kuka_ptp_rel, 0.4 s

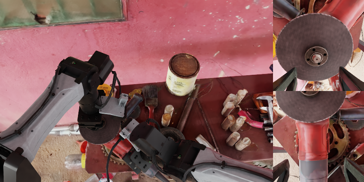R joints 53 89 54 -18 5 6, 247 1 114, 42 44 -79, 72 -69 0, 78. L joints -30 118 109 -82 0 65, 337 113 140, -2 1 -100, -100 10 2, 61. Camera 25 1 844, 49 -2 -87, -8 -100 -2

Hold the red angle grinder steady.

R: PTP_REL {A1 0.01, A2 0.05, A3 -0.09, A4 0.15, A5 -0.03, A6 -0.02}
R: GRIP(77.1)
L: PTP_REL {A1 0.01, A2 -0.08, A3 -0.10, A4 0.00, A5 0.01, A6 0.06}
L: GRIP(60.2)
